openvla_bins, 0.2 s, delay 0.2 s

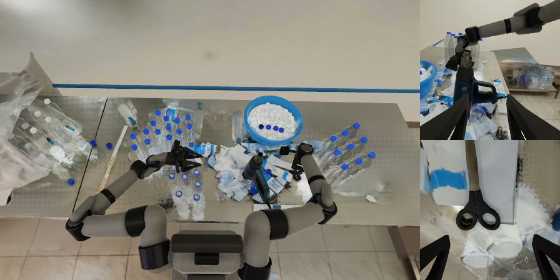R 463 129 1279, 12 57 81, 40 -77 49, 85. L -47 86 1038, 100 6 -6, -8 79 -61, 39. Camera 1229, 2 -51 -86

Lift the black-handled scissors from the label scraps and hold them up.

129 132 131 130 127 127 244 128 128 128 128 128 128 112
